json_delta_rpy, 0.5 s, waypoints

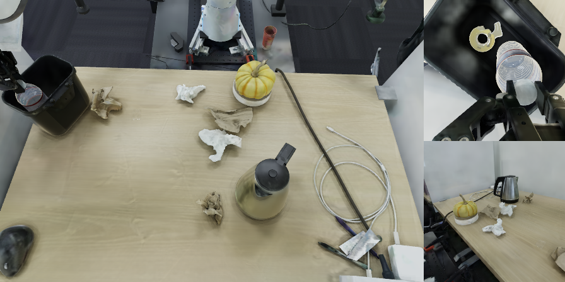R 482 -537 202, 0 1 -100, 97 25 0, 27. Camera 928 -44 766, -45 1 -89, 0 100 1

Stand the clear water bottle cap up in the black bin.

{"arm": {"position": {"x": -1.9, "y": 4.9, "z": 0.2}, "rotation": {"roll": -0.2, "pitch": -0.3, "yaw": 0.2}, "grip": 0.00}}
